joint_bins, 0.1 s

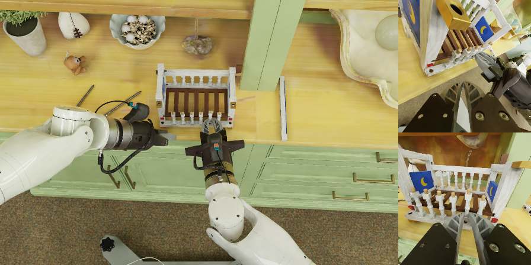R joints -79 -62 38 -100 36 9 -44, 548 -57 51, 96 11 -27, 13 -99 4, 6. L joints 14 -42 13 -84 -109 31 -12, 505 44 57, 26 -69 -68, -46 -70 54, 0. Camera 85 -26 1048, 40 0 -92, 0 -100 0

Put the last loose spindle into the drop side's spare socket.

128 127 128 128 128 128 128 0 128 128 128 128 128 128 128 0
